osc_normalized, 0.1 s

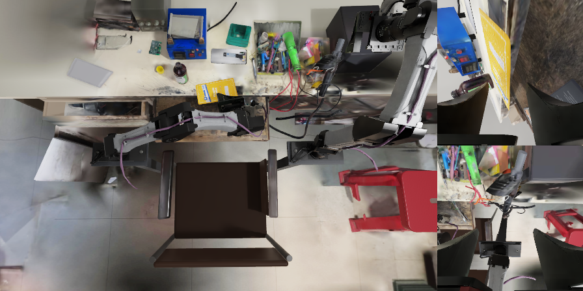R 269 -438 405, 48 2 -88, 2 -100 -2, 87. L 226 -10 88, 87 17 -46, -46 -9 -89, 58. Camera -146 4 1058, 18 0 -98, -1 -100 0

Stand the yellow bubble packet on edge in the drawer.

[0.000, 0.000, 0.000, 0.000, 0.000, 0.000, -1.00, -0.002, 0.001, 0.001, 0.000, 0.000, 0.000, -0.33]
